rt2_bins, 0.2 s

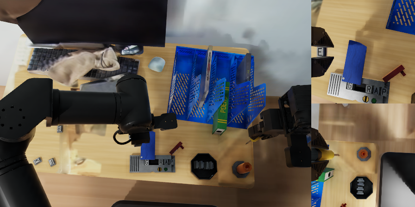R 363 -244 239, 0 0 -100, -7 100 0, 22. L 364 144 110, 10 14 -99, -98 -18 -12, 19. Camera 148 61 1071, 34 2 -94, 6 -100 0

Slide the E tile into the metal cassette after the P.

0 128 128 128 128 128 128 255 100 67 128 115 138 115 255
